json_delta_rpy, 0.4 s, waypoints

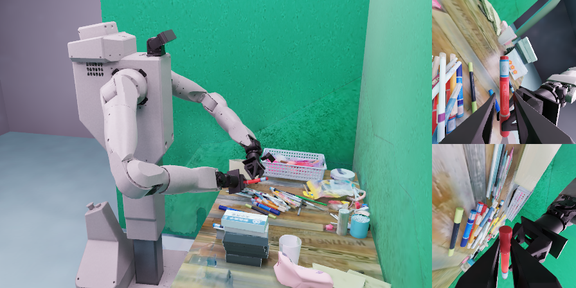R 499 -53 120, 55 74 -39, -16 55 82, 17. L 540 -62 145, 10 -92 -39, -55 -37 75, 32. Base. Head 0 60. Camera 583 -1675 898, -13 93 -34, 99 13 0

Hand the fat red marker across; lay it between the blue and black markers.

{"right": {"rotation": {"roll": 0.1, "pitch": 0.0, "yaw": 0.0}, "grip": 0.11}, "left": {"position": {"x": -4.4, "y": 6.1, "z": 6.9}, "rotation": {"roll": -0.5, "pitch": -0.1, "yaw": -0.4}, "grip": 0.38}}
